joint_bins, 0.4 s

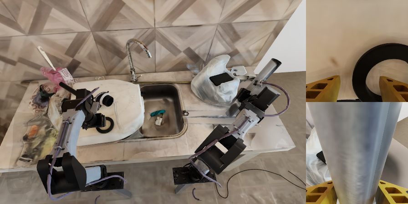R joints -53 82 62 -12 -25 -4, 316 -524 242, 81 -35 -48, -48 -86 -17, 42. L joints 4 75 65 -70 1 1, 244 245 162, 17 1 -98, 5 -100 0, 48. Camera -139 -37 908, 55 -1 -83, -7 -100 -3

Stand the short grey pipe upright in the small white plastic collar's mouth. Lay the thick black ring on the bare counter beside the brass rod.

128 128 128 128 128 128 0 128 129 130 127 128 127 0
